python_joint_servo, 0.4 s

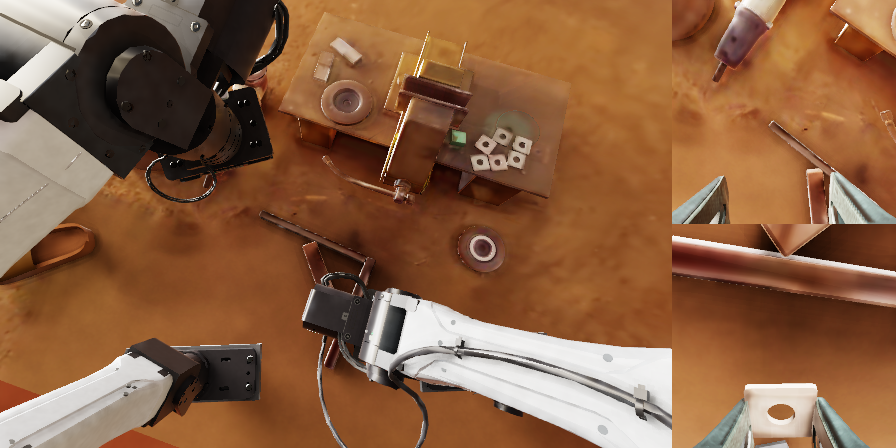R joints 71 86 30 -39 0 -3, 57 -67 81, -2 -7 -100, 96 -27 0, 32. L joints -29 80 77 -69 -17 -41, 281 128 306, 39 11 -92, 25 -97 -1, 50. Camera 82 11 650, 27 -2 -96, -4 -100 1
right.servo_j([1.242, 1.498, 0.532, -0.675, 0.006, -0.055])
right.gripper.move(0.032)
left.servo_j([-0.506, 1.404, 1.338, -1.202, -0.288, -0.723])
left.gripper.move(0.050)

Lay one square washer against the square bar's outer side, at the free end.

right.servo_j([1.563, 1.636, 0.498, -0.455, 0.002, 0.404])
right.gripper.move(0.000)
